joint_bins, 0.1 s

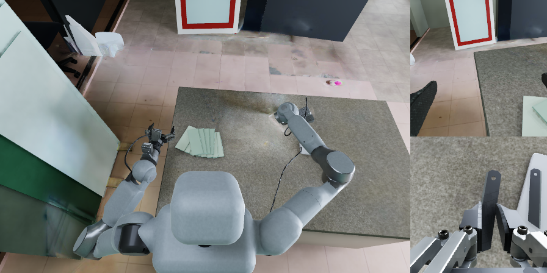R joints 29 38 -74 68 147 11 81, 605 -567 71, 14 -60 -79, -97 -22 0, 18. L joints 64 -47 -21 -131 -51 32 -29, 545 214 187, 96 -14 -25, -14 -99 -1, 100. Camera -100 9 1149, 52 -1 -86, 2 -100 2

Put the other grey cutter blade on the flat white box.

129 113 126 144 125 128 126 0 128 128 128 128 128 128 128 255
